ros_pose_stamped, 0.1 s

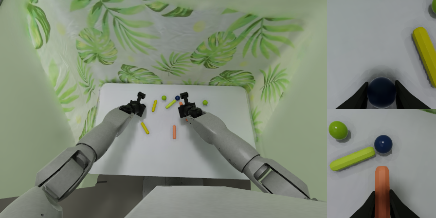R 560 -47 60, 57 20 -80, 31 -95 -2, 18. L 586 212 19, 53 -31 -79, -51 -86 0, 34. Base. Head 0 66. Camera 159 63 984, 39 1 -92, 0 -100 -1
right_pose: {position: {x: 0.5596, y: -0.0469, z: 0.0600}, orientation: {x: -0.936, y: -0.148, z: -0.313, w: 0.059}}
right_gripper: {position: 0.0178}
left_pose: {position: {x: 0.5859, y: 0.2124, z: 0.0188}, orientation: {x: 0.913, y: -0.249, z: 0.311, w: 0.084}}
left_gripper: {position: 0.0340}
base: {forward: 0.0000, left: 0.0000, turn_left: 0.000}
head: {pan: 0.000, tilt: 1.154}

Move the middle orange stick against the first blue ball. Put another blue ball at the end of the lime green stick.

right_pose: {position: {x: 0.5666, y: -0.0551, z: 0.0598}, orientation: {x: -0.926, y: -0.207, z: -0.306, w: 0.078}}
right_gripper: {position: 0.0112}
left_pose: {position: {x: 0.5858, y: 0.2126, z: 0.0187}, orientation: {x: 0.913, y: -0.249, z: 0.311, w: 0.084}}
left_gripper: {position: 0.0259}
